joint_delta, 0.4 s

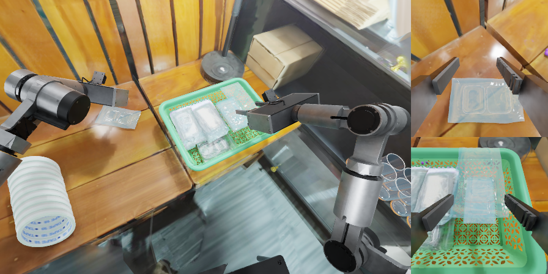R joints 137 -105 -79 -89 -6 91 -21, 587 -210 109, 67 17 -72, 25 -97 0, 68. L joints -146 -93 136 -48 -26 55 -15, 742 181 64, 59 -24 -77, -38 -92 0, 50. Camera 286 68 559, 44 -23 -87, -26 -96 12

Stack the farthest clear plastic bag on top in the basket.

R494501499501504494496488 L506500498516492478514500
